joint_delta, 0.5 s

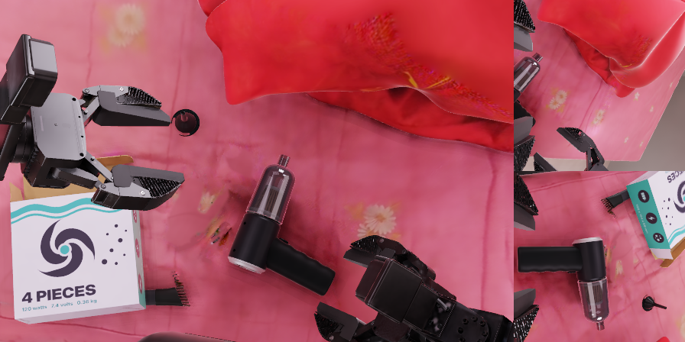R joints 33 -65 15 -156 -38 51 -7, 189 -105 109, 33 52 -79, 83 -55 -1, 62. L joints -28 61 -34 -123 56 46 -44, 345 68 235, -2 -85 -53, -93 -17 31, 67. Camera 169 -7 994, 19 -2 -98, -9 -100 0

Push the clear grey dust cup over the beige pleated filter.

done
